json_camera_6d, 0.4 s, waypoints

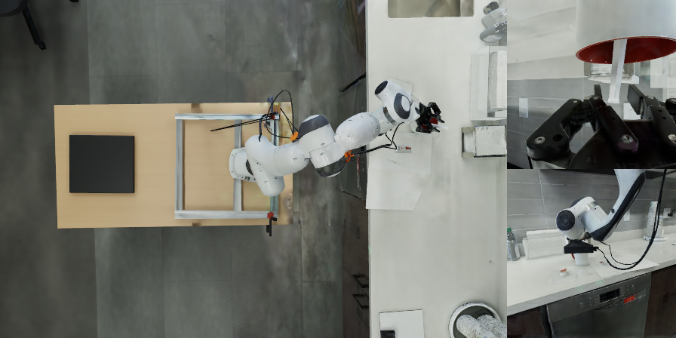R 787 -183 1851, 83 40 39, 45 -89 -3, 39. Camera 2008, 0 3 -100
{"arm": {"position": [0.787, -0.183, 1.851], "rotation": [-0.335, -0.194, 0.922, 0.448, -0.894, -0.026], "gripper": 0.039}}

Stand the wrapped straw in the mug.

{"arm": {"position": [0.744, -0.203, 1.820], "rotation": [-0.335, -0.196, 0.922, 0.445, -0.895, -0.028], "gripper": 0.065}}
